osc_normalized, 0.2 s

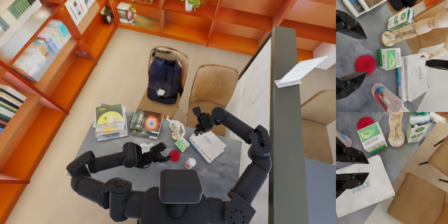R 440 -161 161, 0 0 -100, 42 -91 0, 23. L 298 59 129, 40 -52 -76, -76 -64 4, 81. Camera 79 45 1292, 41 3 -91, 9 -100 1

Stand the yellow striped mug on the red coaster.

[0.000, 0.000, 0.000, 0.000, 0.000, 0.000, 0.60, -0.053, 0.335, -0.006, 0.168, 0.092, -0.114, -0.35]
